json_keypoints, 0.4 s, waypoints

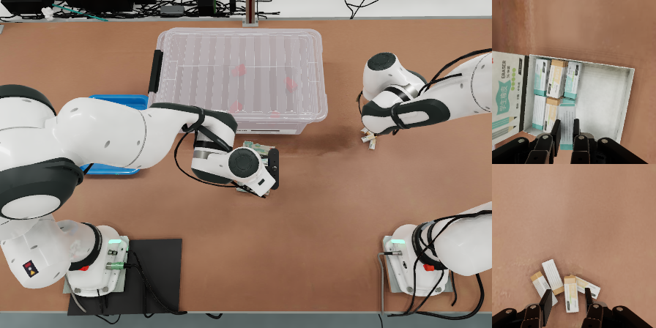R 411 -441 72, -9 -32 -94, -97 -17 15, 42. L 247 19 70, 26 -5 -96, -97 1 -26, 18. Camera -82 21 1040, 35 1 -94, 0 -100 -1
{"right": {"points": [422.0, -402.6, 185.5, 440.8, -435.8, 67.6, 380.5, -446.1, 77.1]}, "left": {"points": [215.6, 24.2, 185.3, 228.6, 18.9, 64.6, 265.1, 18.7, 74.5]}}

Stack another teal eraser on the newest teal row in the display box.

{"right": {"points": [422.0, -402.6, 185.5, 440.7, -435.9, 67.6, 380.7, -446.1, 77.1]}, "left": {"points": [219.8, 18.5, 180.8, 242.0, 13.2, 62.6, 261.6, 12.1, 68.1]}}
